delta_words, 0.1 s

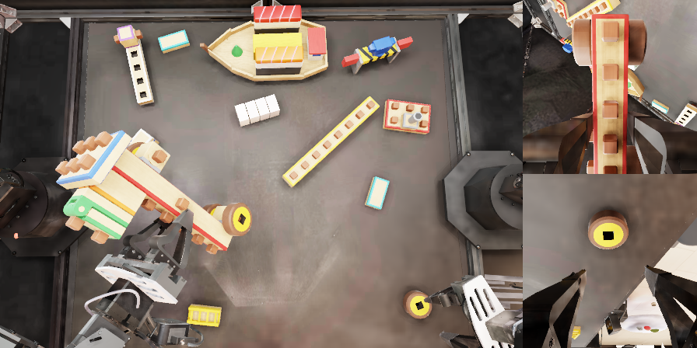R 322 611 -181, -26 96 -12, 35 -2 -94, 58. L -117 463 -2, 44 54 72, -76 65 -2, 31. Camera 697, 0 99 13, 100 0 0

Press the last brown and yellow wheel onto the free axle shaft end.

R right 1 down 17 away 5 tipaway 2 open 1 L right 0 close 31
